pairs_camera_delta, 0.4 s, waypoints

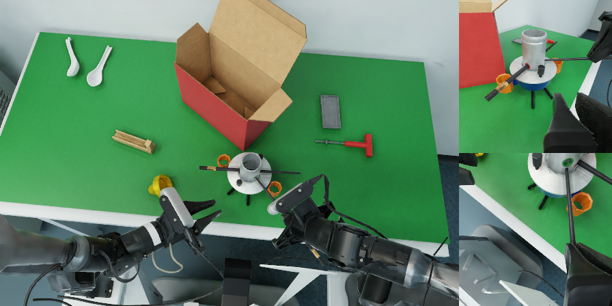R 130 141 750, -28 -3 96, 81 -54 22, 5. L -36 122 744, 81 -31 50, 51 80 -33, 20. Camera 861, 0 -38 -93

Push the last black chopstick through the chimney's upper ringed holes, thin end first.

R: position x=-6 y=-6 z=-5 rotation rx=+0.9 ry=-1.4 rz=+0.3 grip=-5 | L: position x=+0 y=+0 z=+0 rotation rx=-0.1 ry=+0.1 rz=+0.0 grip=+1
